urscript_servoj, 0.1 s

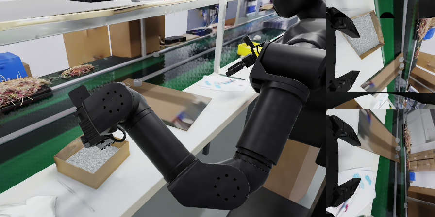R joints 12 -26 -36 -131 -11 70 52, 438 -402 114, 70 34 -62, 32 -94 -14, 108. L joints -4 48 27 -111 10 80 -74, 442 414 153, 48 -52 -71, -41 -85 34, 108. Camera -88 802 610, 55 -67 -49, -78 -63 0
servoj([0.2129, -0.4470, -0.6267, -2.2800, -0.1873, 1.2266, 0.9128]) # right
rq_move(0) # right
servoj([-0.0636, 0.8407, 0.4710, -1.9391, 0.1730, 1.4030, -1.2924]) # left
rq_move(0) # left

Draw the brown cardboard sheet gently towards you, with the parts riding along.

servoj([0.0285, -0.4581, -0.4950, -2.1971, -0.1920, 1.3335, 0.8412]) # right
rq_move(31) # right
servoj([-0.4589, 0.9081, 0.0910, -1.7226, 0.2440, 1.5489, -1.2682]) # left
rq_move(33) # left
